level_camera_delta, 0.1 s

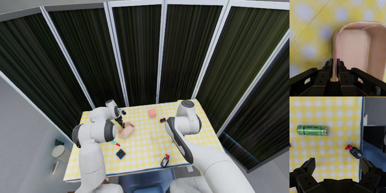R 215 825 422, 0 100 0, 8 0 -100, 85. L -256 1095 638, 25 94 -22, 72 -33 -61, 8. Camera 1138, -2 72 70, 100 3 0

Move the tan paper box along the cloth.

L498499500500501500499
